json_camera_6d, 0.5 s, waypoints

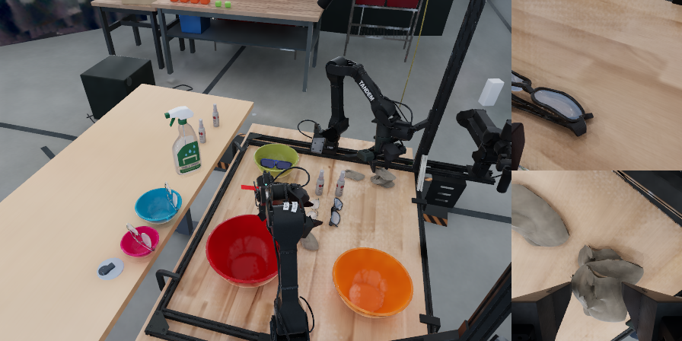R 496 -7 1450, 6 89 44, 95 -18 24, 53. L 193 142 1193, 88 18 44, 24 62 -74, 79. Camera 981, 0 -77 -64
{"right": {"position": [0.496, -0.007, 1.450], "rotation": [-0.299, -0.406, 0.864, 0.952, -0.185, 0.242], "gripper": 0.053}, "left": {"position": [0.193, 0.142, 1.193], "rotation": [0.405, -0.761, -0.507, 0.243, 0.624, -0.742], "gripper": 0.079}}

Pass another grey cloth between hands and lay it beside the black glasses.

{"right": {"position": [0.481, -0.031, 1.418], "rotation": [-0.283, -0.409, 0.867, 0.957, -0.176, 0.230], "gripper": 0.047}, "left": {"position": [0.193, 0.142, 1.193], "rotation": [0.405, -0.761, -0.507, 0.244, 0.625, -0.742], "gripper": 0.080}}
